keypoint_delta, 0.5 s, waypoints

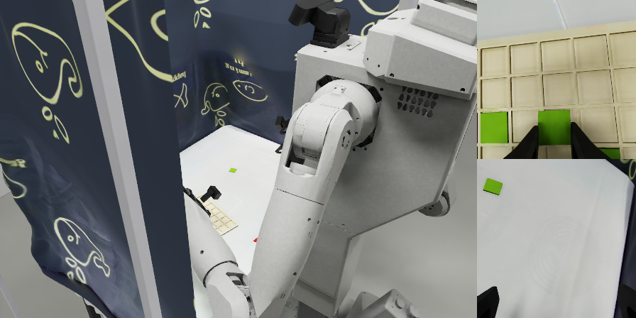R 166 815 1311, -61 64 46, 25 -40 88, 89. L -117 926 987, 33 84 44, 58 18 -79, 24. Camera 949, 0 56 83, 100 0 0

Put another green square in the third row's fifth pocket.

R500500500500500499500500499 L505498497498500502503503495
